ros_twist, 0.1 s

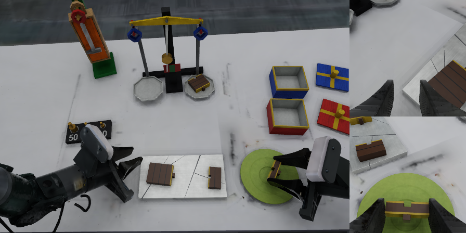R 187 -192 48, 39 71 -58, 87 -49 -1, 45. L 233 123 56, 53 -62 -58, -76 -65 0, 27. Camera 17 -2 569, 52 5 -85, -2 -100 -7

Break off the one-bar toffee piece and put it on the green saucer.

right_twist: {linear: {x: 0.000, y: 0.000, z: 0.000}, angular: {x: 0.00, y: 0.00, z: 0.00}}
right_gripper: {position: 0.035}
left_twist: {linear: {x: 0.048, y: 0.075, z: -0.001}, angular: {x: -0.02, y: -0.03, z: 0.66}}
left_gripper: {position: 0.026}
